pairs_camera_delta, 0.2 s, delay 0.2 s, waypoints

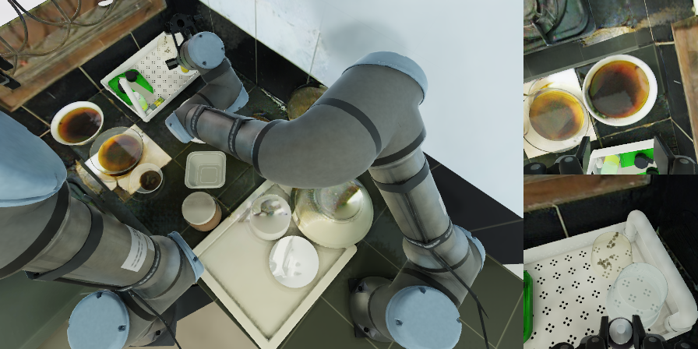R -258 -377 839, -44 -31 84, 84 -48 26, 24. L -587 -231 597, 4 29 96, -52 -81 27, 59. Camera 761, 0 -37 -93

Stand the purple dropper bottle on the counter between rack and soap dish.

R: position x=-43 y=+9 z=-71 rotation rx=-3.8 ry=+7.6 rz=+15.5 grip=-24 | L: position x=+0 y=+0 z=-1 rotation rx=+0.3 ry=-0.1 rz=-0.2 grip=-1
